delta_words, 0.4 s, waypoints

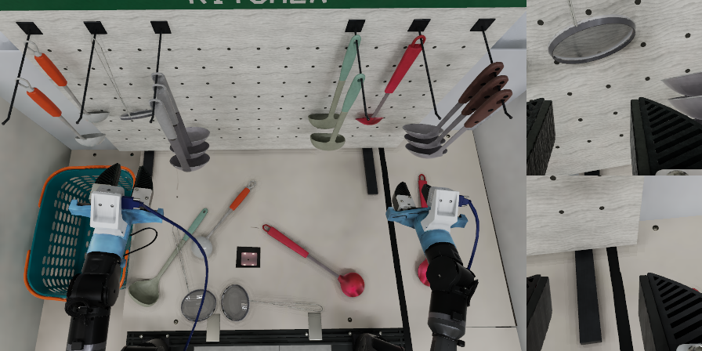R 367 775 230, 7 53 85, 100 1 -9, 43. L -268 665 233, 1 28 96, 98 18 -7, 36. Camera 1021, 1 95 32, 100 -1 0

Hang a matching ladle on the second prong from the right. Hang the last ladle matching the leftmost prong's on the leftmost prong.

R right 82 down 63 away 11 tipnear 20 cw 3 tipleft 2 open 1 L right 106 down 134 near 16 tipnear 28 cw 12 tipleft 5 open 2
